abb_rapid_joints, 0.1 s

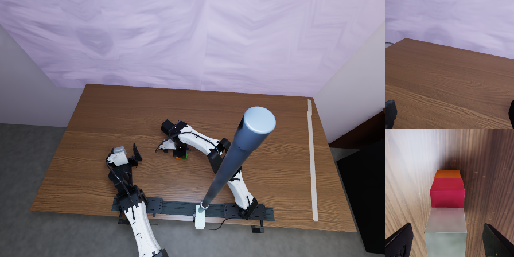R joints 50 128 102 -65 0 -40, 272 81 73, 0 0 -100, 100 0 0, 56. L joints 30 4 4 -8 14 -1, 223 336 206, 95 29 -11, 29 -95 7, 96. Camera -100 18 1009, 49 1 -87, 5 -100 2
T_ROB_R: MoveAbsJ [50.0,127.7,102.2,-64.9,-0.1,-39.7], vmax, fine, tool0;
T_ROB_R: g_MoveTo 56.0;
T_ROB_L: MoveAbsJ [29.6,3.9,4.1,-7.5,13.6,-1.4], vmax, fine, tool0;
T_ROB_L: g_MoveTo 95.9;

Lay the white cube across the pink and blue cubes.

T_ROB_R: MoveAbsJ [50.0,125.6,105.7,-67.5,0.1,-39.8], vmax, fine, tool0;
T_ROB_R: g_MoveTo 56.9;
T_ROB_L: g_MoveTo 96.2;
